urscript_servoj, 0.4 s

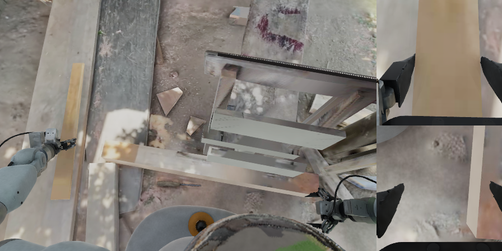R joints -102 -26 4 106 29 20 -16, 199 -386 267, 0 41 -91, 100 -1 0, 92. L joints 48 -22 21 -57 -80 11 10, 419 650 141, 53 8 -84, 13 -99 -1, 71. Camera 125 52 1233, 36 3 -93, 9 -100 0
servoj([-1.7853, -0.4481, 0.0630, 1.8478, 0.5032, 0.3478, -0.2816]) # right
rq_move(1) # right
servoj([0.8394, -0.3888, 0.3580, -0.9867, -1.3996, 0.1933, 0.1704]) # left
rq_move(58) # left

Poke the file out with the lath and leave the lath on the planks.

servoj([0.8066, -0.4891, 0.3824, -0.8138, -1.3460, 0.1531, 0.2465]) # left
rq_move(171) # left
